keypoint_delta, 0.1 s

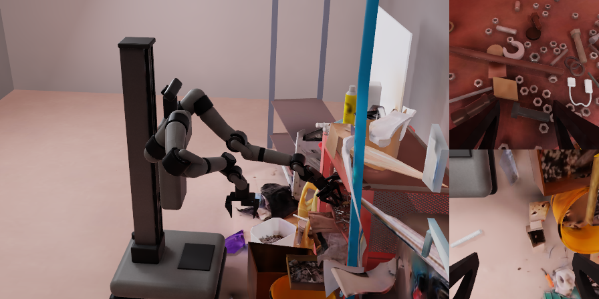R 74 1227 1949, 3 100 -2, 99 -3 -12, 89. L 499 1257 2108, 68 63 -37, -49 1 -87, 50. Camera 1273, 0 43 90, 100 0 0

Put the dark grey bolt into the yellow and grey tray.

L499505500500502505496502497
